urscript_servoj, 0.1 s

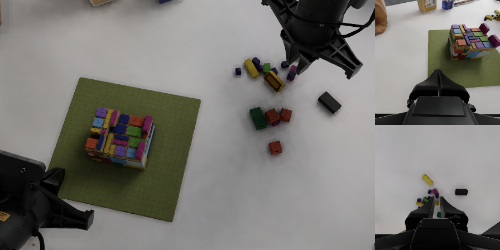R joints 22 112 -66 4 52 67, 335 -248 47, -3 7 -100, -90 -43 0, 13. L joints -32 103 -15 1 -43 2, 271 133 13, 62 -40 -68, -54 -84 0, 0. Camera 8 -3 688, 39 -9 -92, -27 -96 -2
servoj([0.3791, 1.9471, -1.1536, 0.0722, 0.9116, 1.1701]) # right
rq_move(223) # right
servoj([-0.5590, 1.8017, -0.2612, 0.0182, -0.7486, 0.0270]) # left
rq_move(255) # left

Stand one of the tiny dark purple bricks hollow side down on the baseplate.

servoj([0.4036, 1.9696, -1.1708, 0.0313, 0.9248, 1.2148]) # right
rq_move(219) # right
servoj([-0.5594, 1.8011, -0.2661, 0.0170, -0.7118, 0.0248]) # left
